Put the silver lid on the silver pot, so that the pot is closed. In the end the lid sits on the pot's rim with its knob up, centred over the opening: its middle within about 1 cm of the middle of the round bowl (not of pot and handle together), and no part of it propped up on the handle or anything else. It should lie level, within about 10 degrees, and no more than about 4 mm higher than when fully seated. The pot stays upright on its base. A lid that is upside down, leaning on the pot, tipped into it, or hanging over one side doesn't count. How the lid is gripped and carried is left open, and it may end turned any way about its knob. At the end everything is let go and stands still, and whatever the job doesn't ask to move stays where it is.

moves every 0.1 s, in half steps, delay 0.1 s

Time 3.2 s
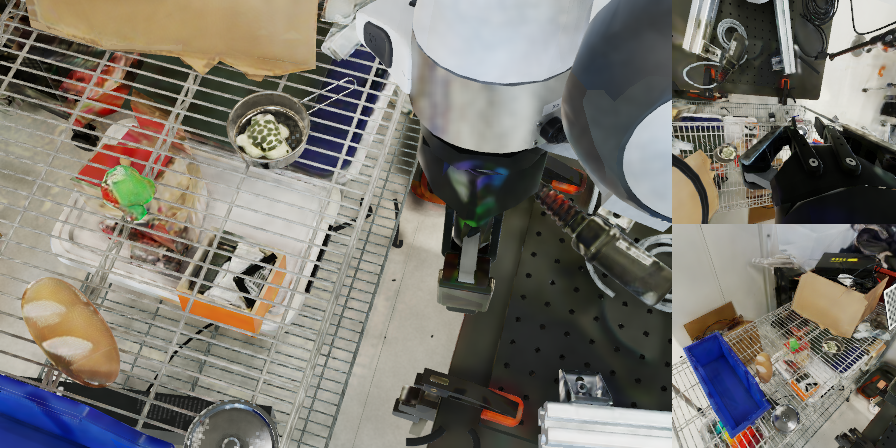C564 R524637306505597477480479404037e628521303

R453576547510490503500
R460564540509492502500
R455566534509492502500
R445568531510492503500
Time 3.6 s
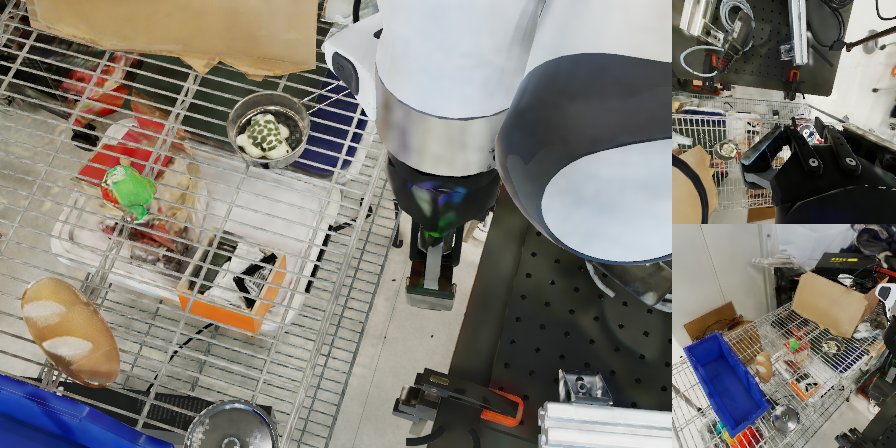C564 R520648310505598482483483403037e617520305

R434574528510490503500
R442562521508492503500
R438564513508492503500
R434566508509490502500
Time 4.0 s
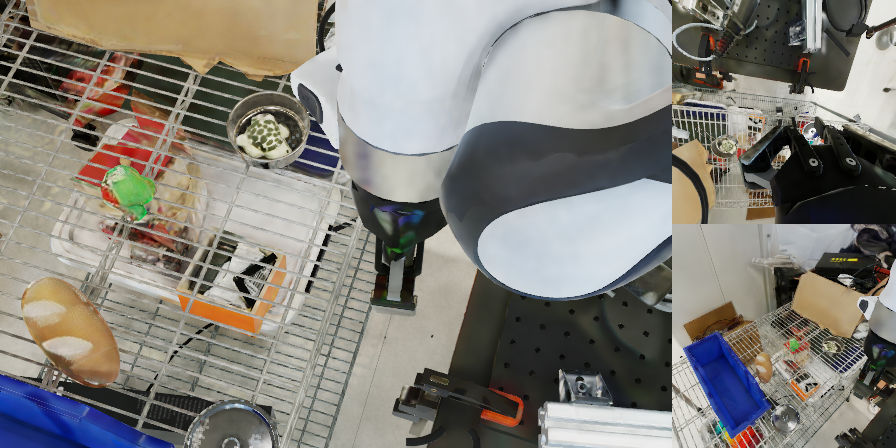C564 R514657313503599486486487402037e605522307

R428572503510490503500
R436560502509492502500
R433564493509494502500
R428566486508496503500
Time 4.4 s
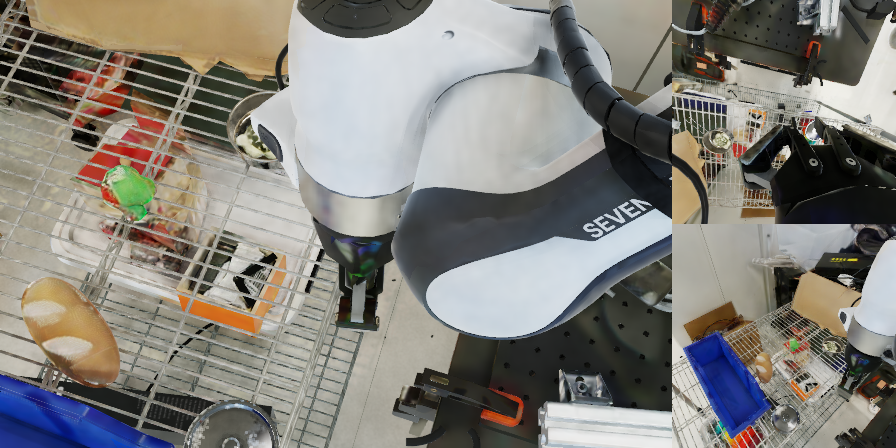C564 R507667313503599490492491401037e593525309

R421570479509496504500
R433558480508498503500
R432560474506498502500
R429560472508498503500
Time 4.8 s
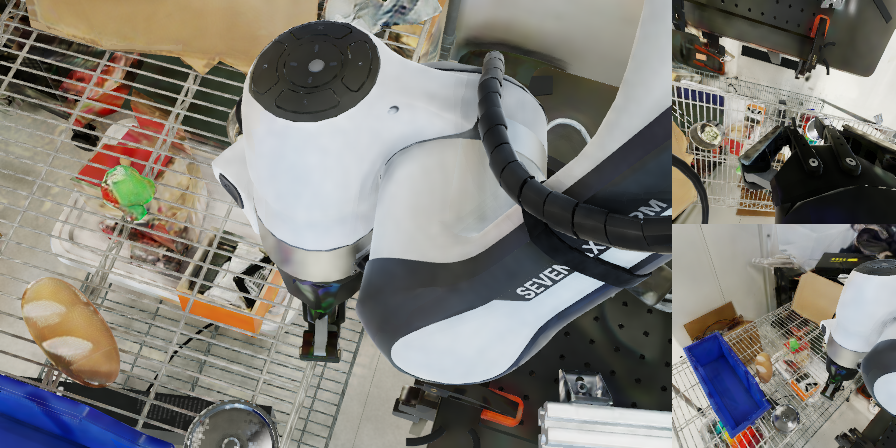C564 R499676310502600494494494400037e582530309

R422564467508496503500
R433554473508498503500
R432556467506498502500
R433554465506500502500
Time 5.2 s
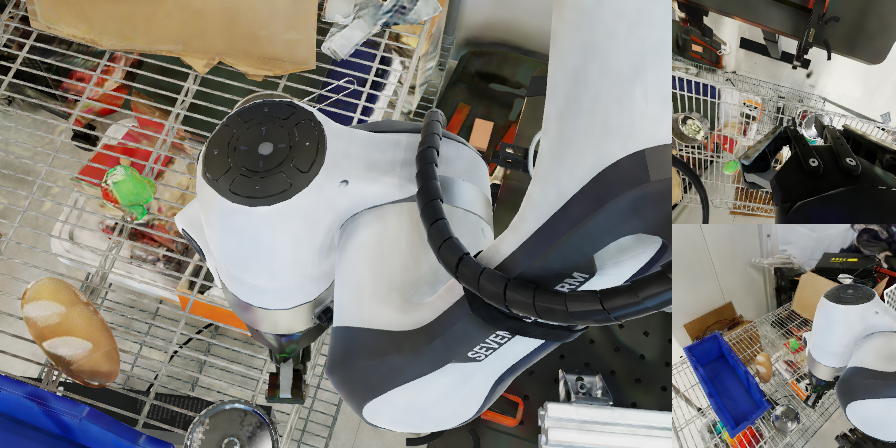C564 R492684304502600496497496400037e572536308

R433550465508500503500
R438546466508500503500
R451534479506500502500
R458528483
